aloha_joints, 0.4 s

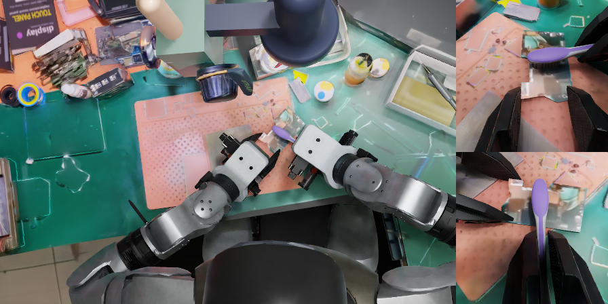R joints -19 -49 44 -39 47 48 -9, 191 -21 18, 39 61 -69, 83 -56 -2, 7. L joints 1 47 -41 -40 -30 34 14, 191 30 12, 60 -54 -59, -68 -73 -2, 35. Camera 154 -12 865, 3 13 -99, 0 -99 -13
[0.016, 0.820, -0.723, -0.705, -0.530, 0.596, 0.249, 0.42, -0.332, -0.851, 0.769, -0.684, 0.825, 0.833, -0.159, 0.09]

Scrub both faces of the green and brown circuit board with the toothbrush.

[0.016, 0.820, -0.723, -0.705, -0.530, 0.596, 0.249, 0.00, -0.346, -0.885, 0.746, -0.643, 0.825, 0.803, -0.100, 0.00]
